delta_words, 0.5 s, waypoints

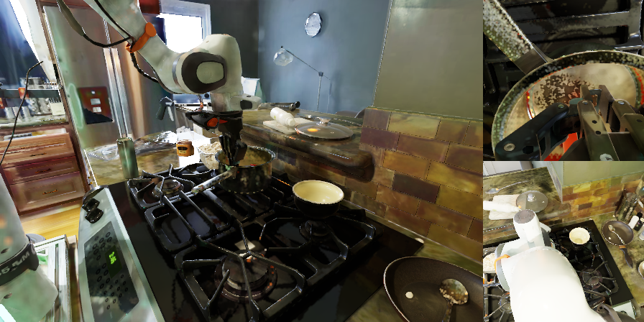R -25 277 667, 6 100 3, -49 1 87, 14. Camera 394, 0 36 93, 100 1 0

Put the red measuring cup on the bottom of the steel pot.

R left 2 down 3 near 2 tipaway 1 ccw 1 tipright 1 close 14
